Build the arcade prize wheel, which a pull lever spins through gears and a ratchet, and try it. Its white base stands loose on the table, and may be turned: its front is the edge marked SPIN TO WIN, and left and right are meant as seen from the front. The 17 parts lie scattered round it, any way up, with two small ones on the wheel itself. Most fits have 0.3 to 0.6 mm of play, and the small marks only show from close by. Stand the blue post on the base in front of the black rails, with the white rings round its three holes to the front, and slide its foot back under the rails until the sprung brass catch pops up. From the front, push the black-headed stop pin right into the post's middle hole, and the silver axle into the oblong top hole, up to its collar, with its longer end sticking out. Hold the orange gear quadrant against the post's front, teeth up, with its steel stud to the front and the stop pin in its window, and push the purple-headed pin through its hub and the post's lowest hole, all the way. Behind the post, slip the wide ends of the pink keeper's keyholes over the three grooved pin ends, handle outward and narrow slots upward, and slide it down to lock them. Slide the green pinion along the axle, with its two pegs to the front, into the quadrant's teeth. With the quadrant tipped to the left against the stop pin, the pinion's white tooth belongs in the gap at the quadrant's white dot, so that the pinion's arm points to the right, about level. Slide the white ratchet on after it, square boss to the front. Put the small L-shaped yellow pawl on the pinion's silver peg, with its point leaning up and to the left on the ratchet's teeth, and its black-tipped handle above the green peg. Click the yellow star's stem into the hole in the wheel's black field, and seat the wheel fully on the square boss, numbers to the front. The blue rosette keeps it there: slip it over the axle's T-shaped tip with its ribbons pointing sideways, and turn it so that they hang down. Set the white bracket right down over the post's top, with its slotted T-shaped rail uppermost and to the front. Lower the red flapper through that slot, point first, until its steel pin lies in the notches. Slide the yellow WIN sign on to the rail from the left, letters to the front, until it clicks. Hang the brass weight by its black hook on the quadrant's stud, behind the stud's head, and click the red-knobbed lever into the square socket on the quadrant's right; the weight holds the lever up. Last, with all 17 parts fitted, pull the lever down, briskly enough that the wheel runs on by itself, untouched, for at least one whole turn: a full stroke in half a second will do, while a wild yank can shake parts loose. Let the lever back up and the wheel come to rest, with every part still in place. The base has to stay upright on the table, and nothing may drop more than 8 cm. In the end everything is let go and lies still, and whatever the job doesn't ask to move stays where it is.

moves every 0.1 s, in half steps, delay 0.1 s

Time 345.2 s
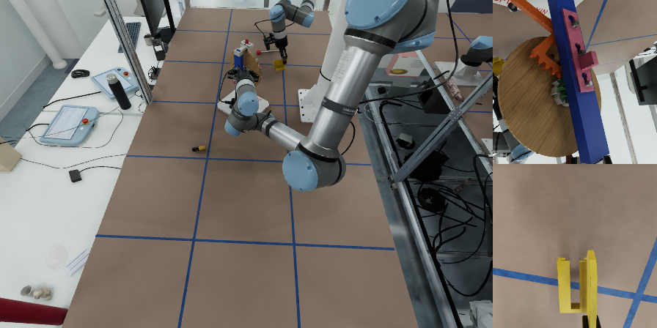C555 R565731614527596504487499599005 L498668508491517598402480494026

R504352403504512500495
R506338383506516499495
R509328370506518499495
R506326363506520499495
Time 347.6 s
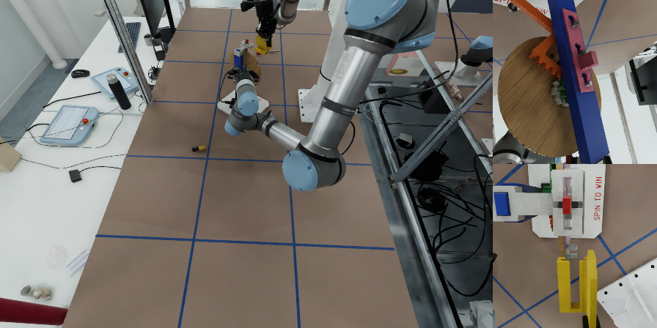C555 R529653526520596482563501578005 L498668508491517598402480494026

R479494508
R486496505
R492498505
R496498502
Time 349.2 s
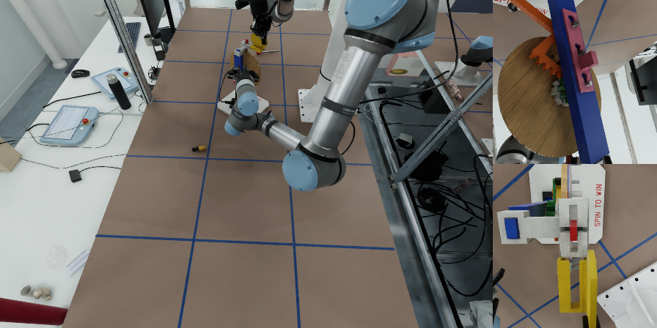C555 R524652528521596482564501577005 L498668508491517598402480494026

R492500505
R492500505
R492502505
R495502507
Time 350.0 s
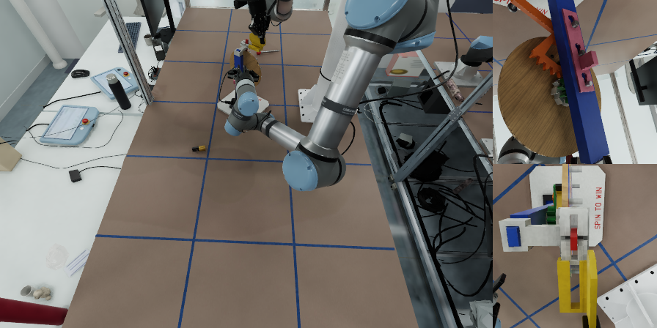C555 R522652529521596482564501577005 L498668508491517598402480494026

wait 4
R498500502
R496500504
R493500507
R491498507
R492498505
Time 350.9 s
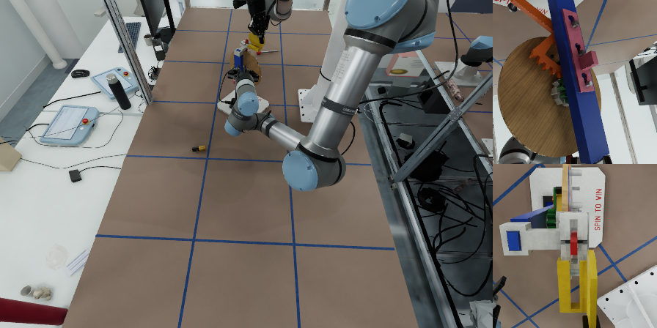C555 R522652530521596482564501577005 L498668508491517598402480494026

R494498505
R492500505
R489500509
R487500511
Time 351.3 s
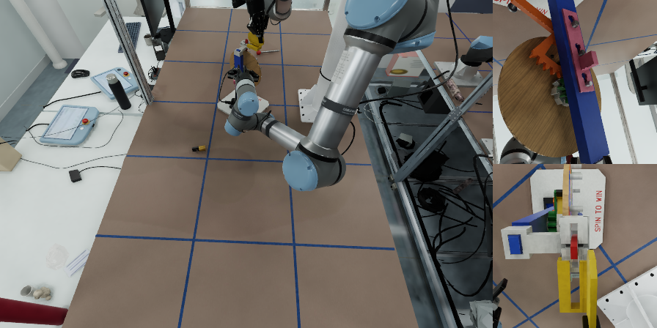C555 R521651530520596482564501577005 L498668508491517598402480494026

R483500514
R481500514
R482500516
R482500516
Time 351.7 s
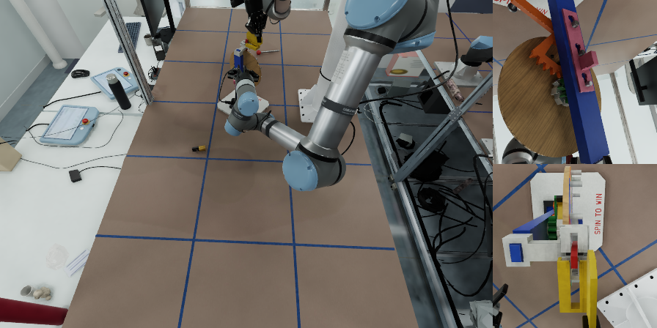C555 R519651532520596482564501577005 L498668508491517598402480494026

R482500516
R482500516
R482500516
R480500516
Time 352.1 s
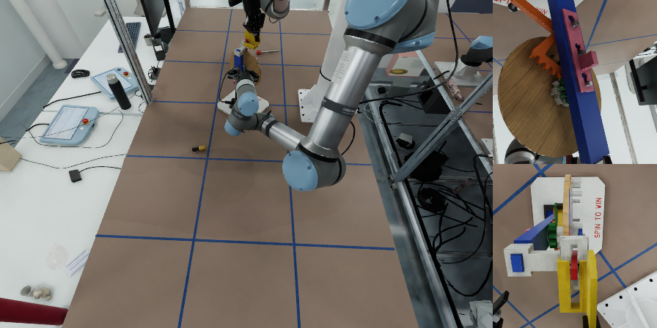C555 R517651534520596482564501577005 L498668508491517598402480494026

R480500516
R480500516
R479500514
R481500514
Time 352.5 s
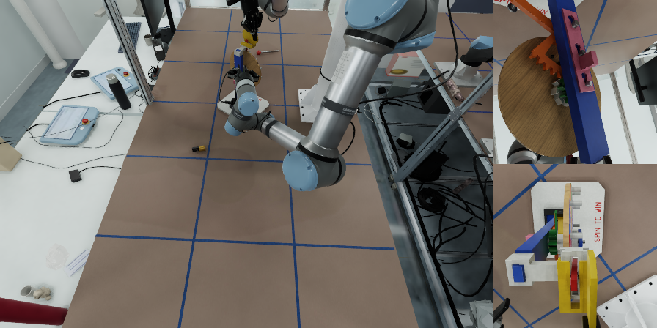C555 R514651536521596482564501577005 L498668508491517598402480494026

R481500514
R487500511
R491500507
R494500505
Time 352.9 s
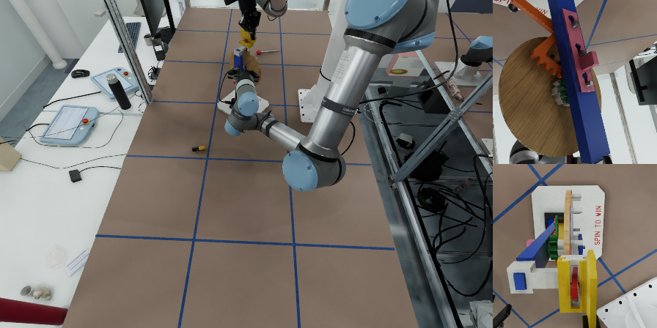C555 R512651537521596482564501577005 L498668508491517598402480494026

R496500502
hold
hold
hold
R500500502502502500514
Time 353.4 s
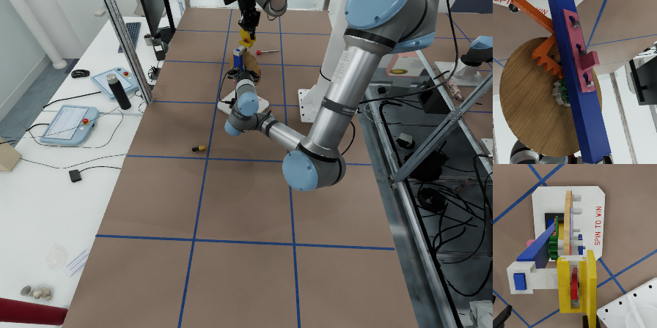C555 R512651538521596482564501577005 L498668508491517598402480494026

R500500502502502500512
R500500502502502500512
R500500500500500500512
R498482500500500500507
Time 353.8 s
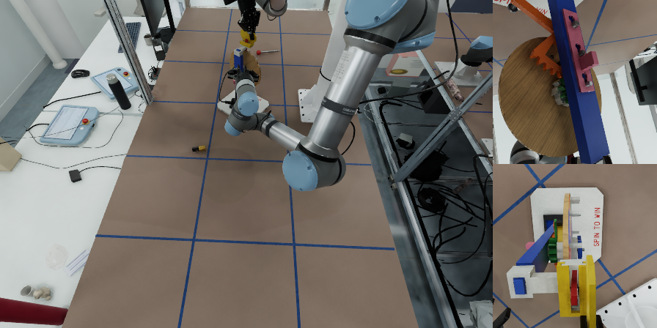C555 R511652538521596483564500577014 L498668508491517598402480494026

R494466503
R490448505
R489434507498498500500
R489436507
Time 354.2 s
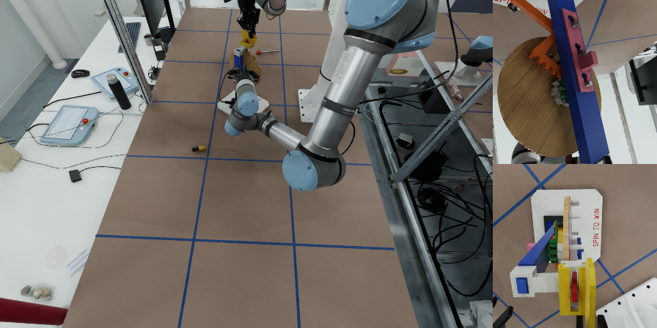C555 R511649539520596483564500576017 L498668508491517598402480494026

R491442507
R494460505
R496474502
R500486500
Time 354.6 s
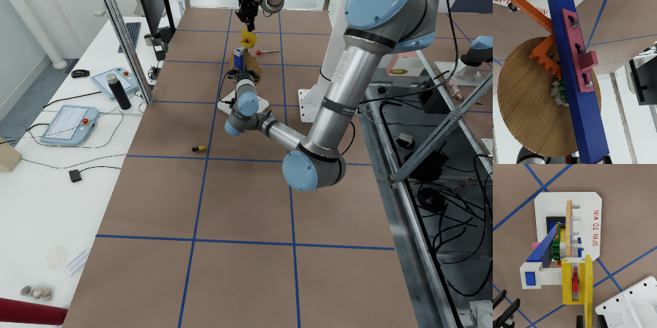C555 R509642540520596483564500577017 L498668508491517598402480494026

R500492498
R502494498
R502496498
R502496498
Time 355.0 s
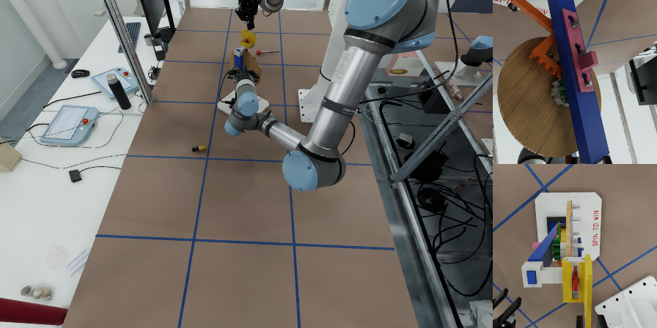C555 R509641540520596483564500577017 L498668508491517598402480494026

hold
hold
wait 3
L493508495493498507522
L489516487485498514522
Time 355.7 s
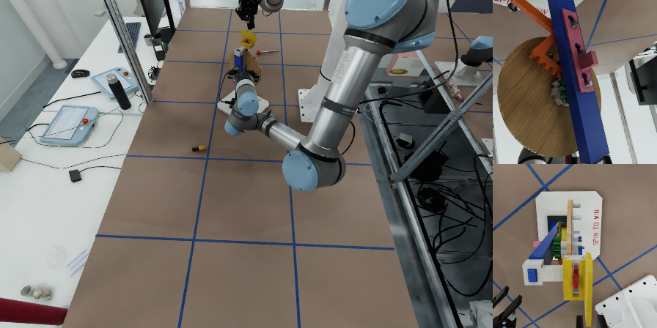C555 R509640540521596482564501577017 L498668508491517598402480494026

L473534475469498527522
L462548462454498537522
L450562449439502547507
L443570440429506552500
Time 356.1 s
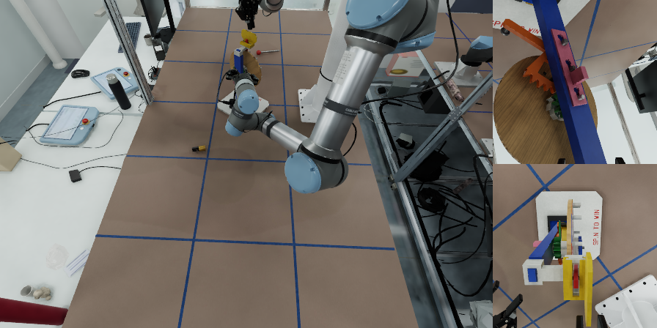C555 R509640540521596482564501577017 L495672506488527595405470496048

L439576434423512550500
L436578430421516549500
L434580428420522543500
L434580426421528536500
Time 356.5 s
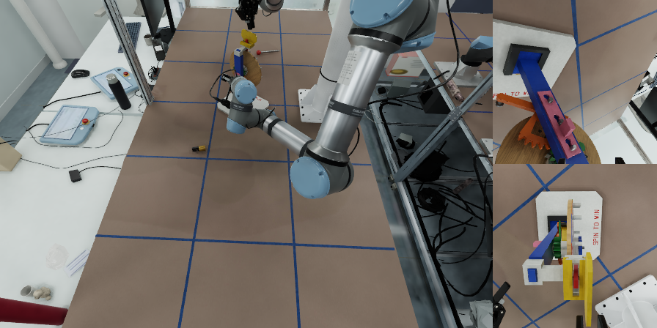C555 R509640540521596482564501577017 L488681498482552584413452512048

L436580426423532528500
L436580426424536522500
L436578428429540515500
L438578428431542509500
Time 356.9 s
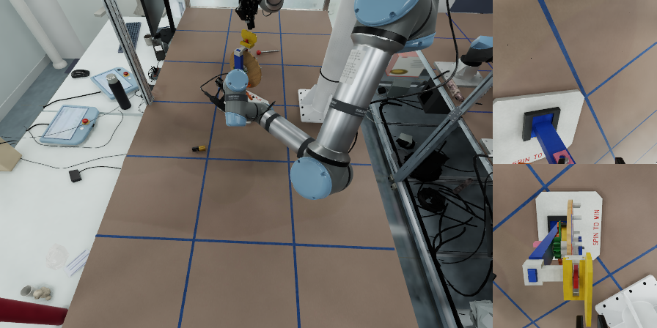C555 R509640540520596482564501577017 L480691490483574565423449539048

L438576430436546503500
L438578428439548498500
L438576430447548492500
L436576430450550485500
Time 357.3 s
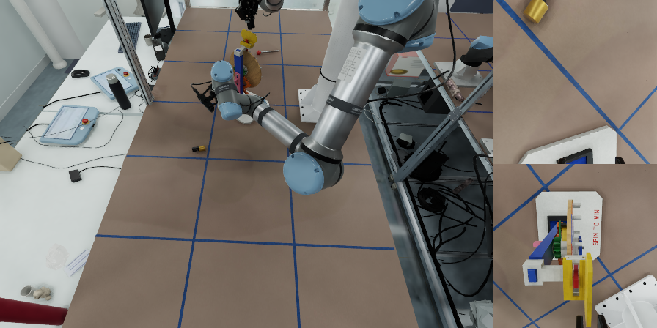C555 R509640540520596482564501577017 L472701481491589544434461565048

L436576430458550480500
L436574430461550476500
L439574432469548471500
L439574432473546469500
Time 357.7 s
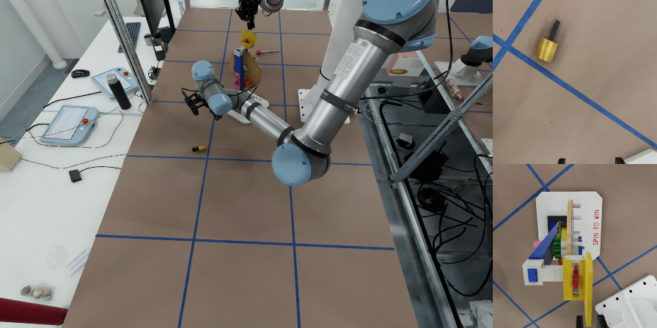C555 R509640540520596482564501577017 L465711473505596526448480583048

L439574434480544466500
L439572434486544463500
L439572434492542461500
L437570436498540460500
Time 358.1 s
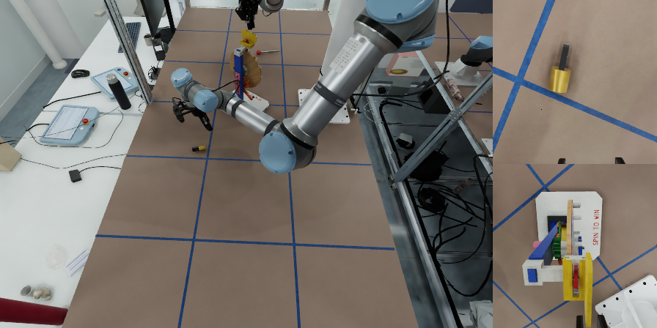C555 R509640540520596482564501577017 L457720464522597514463495593048

L441566440502534462500
L446560445506530463500
L453552453507524469500
L460544460509518473500
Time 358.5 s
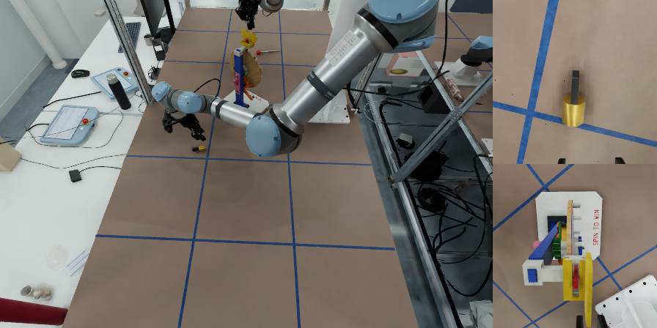C555 R509640540520596482564501577017 L451729457539592509477500597048

L469532469508514481500
L475522476506510485500
L484514486505506491500
L489506491504504496500
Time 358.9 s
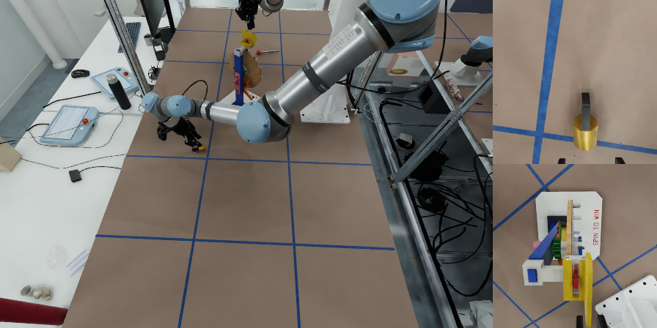C555 R509640540520596482564501577017 L447734452548587509484499599048

L494502497
L496500498
L496498500
L496496502
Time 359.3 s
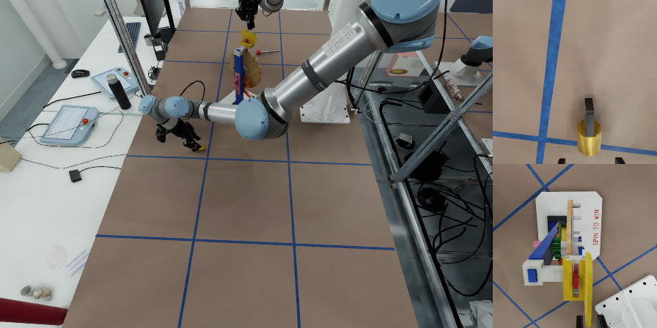C555 R509640540520596482564501577017 L446735452550586509485498599048

L496496502
L498498502
hold
hold
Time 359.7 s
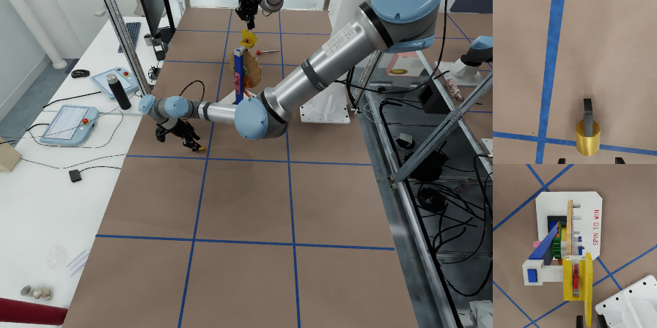C555 R509640540520596482564501577017 L446735452550586509485498599048

hold
L498516500
L494534499500498498500
L498544500
L502550502
L513550505
L517548504
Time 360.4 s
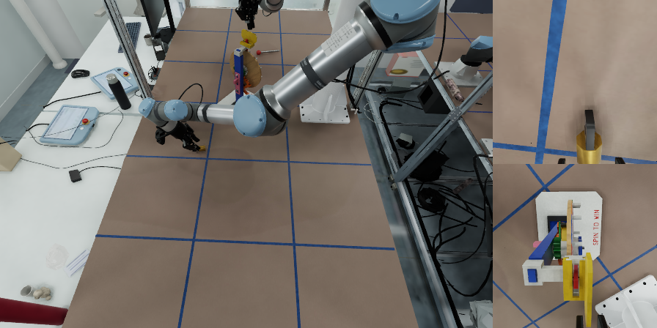C555 R509640540520596482564501577017 L445739451550586510484498599048

L521542506
L521536506
L519530504
L518528500
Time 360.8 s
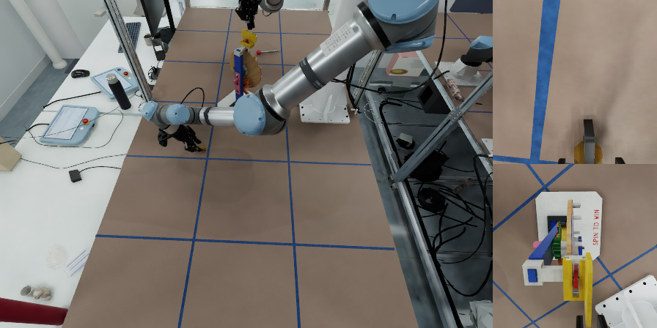C555 R509640540520596482564501577017 L446743452550586510484498599048

L516522498
L512518499
L510512499500500498460
L508510497500500498460
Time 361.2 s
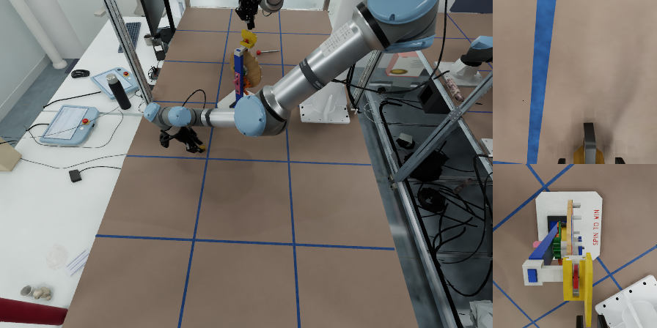C555 R509640540520596482564501577017 L447745453550586510484498599048

L506508497500500498460
L506506499
L504504502500502498467
L504504502500502500473
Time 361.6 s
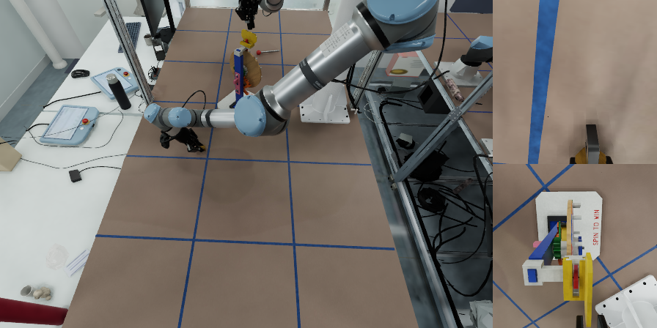C555 R509640540520596482564501577017 L448746452550586510484498599028

L504504502500500500473
L504504502500500500473
L504504502
L504504500
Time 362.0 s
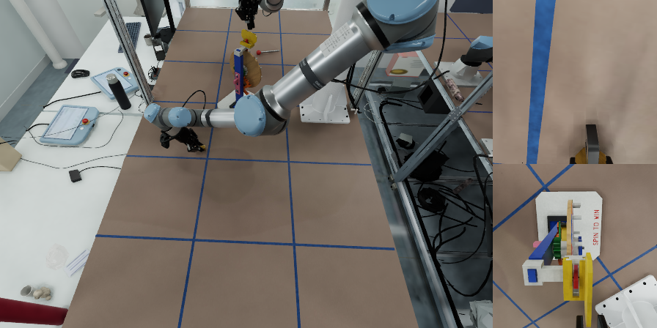C555 R509640540520596482564501577017 L448746453550586510484498599027

L504504498
L504504498
L504504498
L504504498
L504504498
L502496498
L500484500
L500476500
L498476500
L498480498
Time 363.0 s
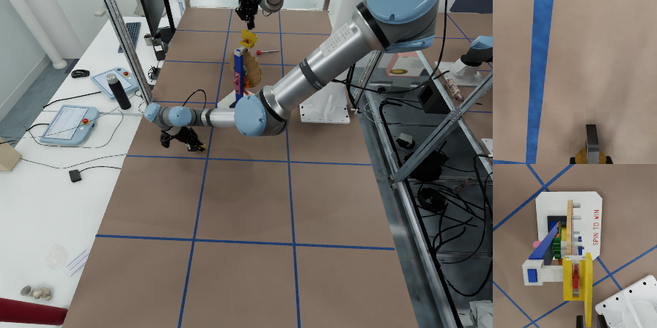C555 R509640540521596482564501577017 L448745453551586510484498599027

L496486496
L498492496
L498496496
L498498496
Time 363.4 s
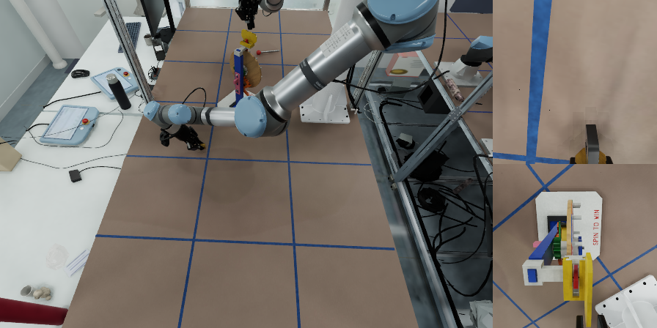C555 R509640540521596482564501577017 L448743453551586510484498599027

L498498496
L498498496
hold
hold
hold
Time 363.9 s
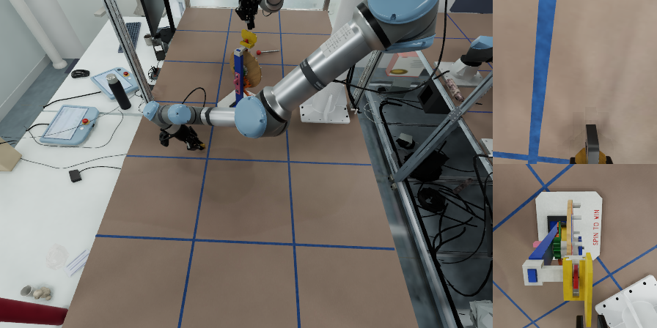C555 R509640540521596482564501577017 L448743453550586510484498599027

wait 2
L500482502
L502464502
L504442504500502502490
L507426505500506502490
L521424512501520510490
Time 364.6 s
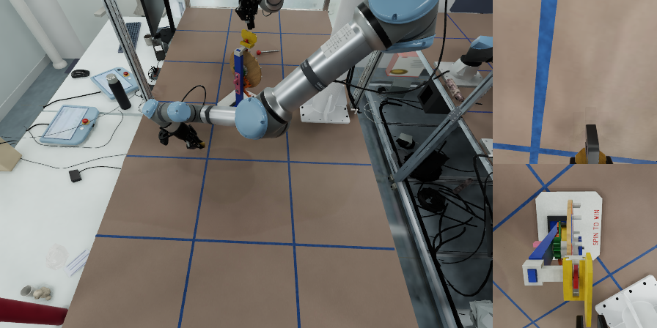C555 R509640540521596482564501577017 L448739453550586510484498599027

L536428520502536518490
L562440532503558532490
L583452544505578544490
L604464553506590556490
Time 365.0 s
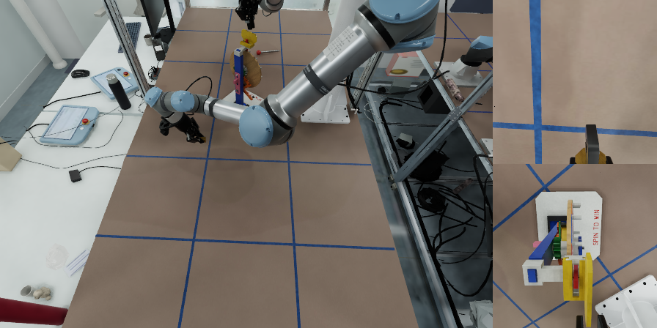C555 R509640540521596482564501577017 L451730455545589504498496600027

L615468558506596562490
L625476557511590567490
L631480557513584569490
L638488552519572568490
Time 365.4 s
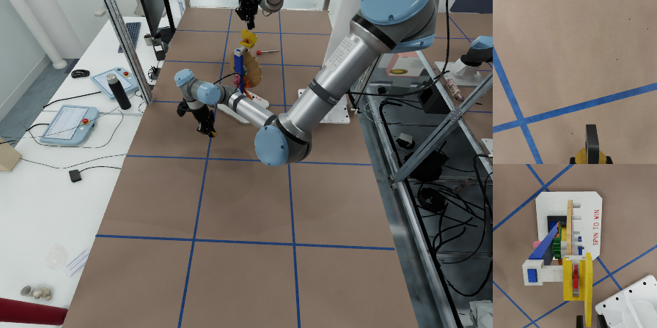C555 R509640540521596482564501577017 L464727460521597493536498593027

L644494549525562568490
L646500551531550565490
L647502555537542564490
L640504570541536562490
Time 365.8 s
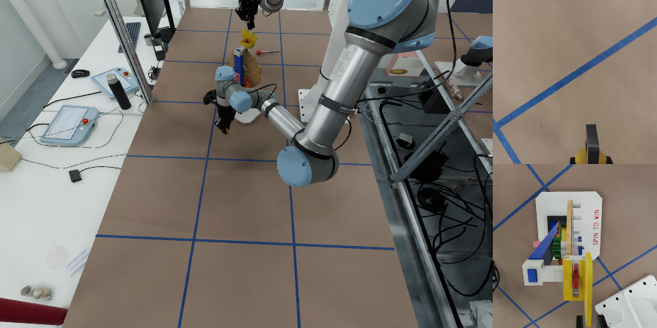C555 R509640540521596482564501577017 L480727466492600500560505580027

L635504582544532560490
L625502599546526557490
L618502612550522555490
L609502623550516553490
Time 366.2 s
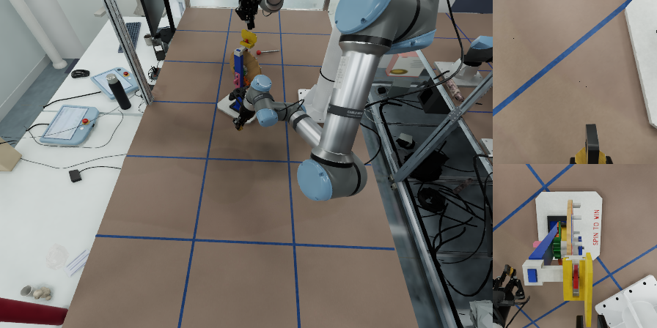C555 R509640540521596482564501577017 L496729475468593519570509571027

L602502632552512551490
L597504637551504549490
L593506637553498545490
L586506632550492539490
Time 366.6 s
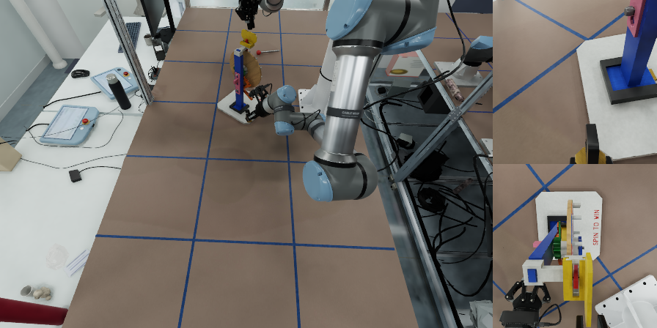C555 R509640540521596482564501577017 L507729491451578540572510569027

L579504624548488535490
L566504610543486528490
L554502597537486522490
L529502581528488515490
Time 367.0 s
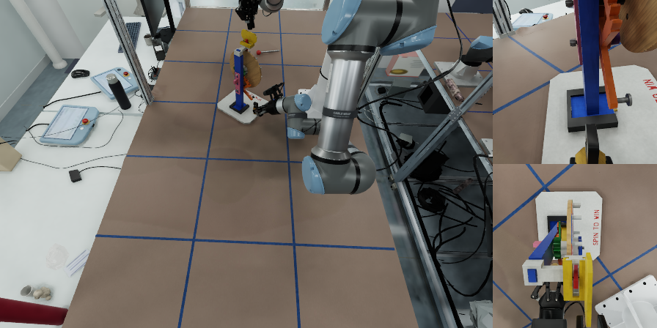C555 R509640540521596482564501577017 L516730506438560551568507573027

L506502572519490512490
L490502557513494507490
L481502546508496503490
L483500532
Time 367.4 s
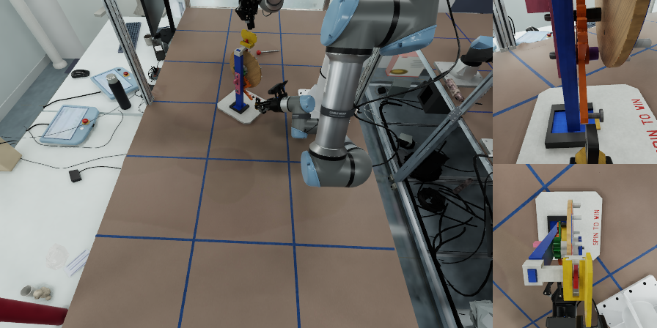C555 R509640540521596482564501577017 L518730514433551554564504577027

L486500520
L491500513
L497500508
L499500506
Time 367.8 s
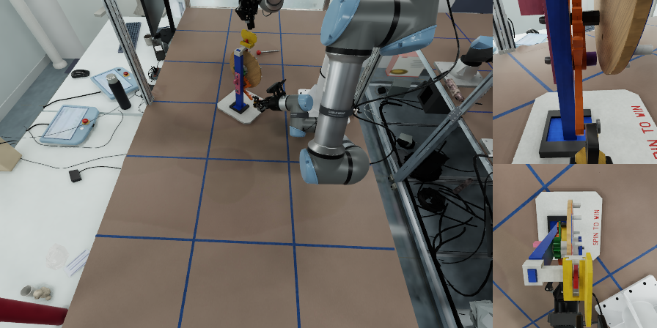C555 R509640540521596482564501577017 L516730517432550554564503577027

hold
hold
hold
hold
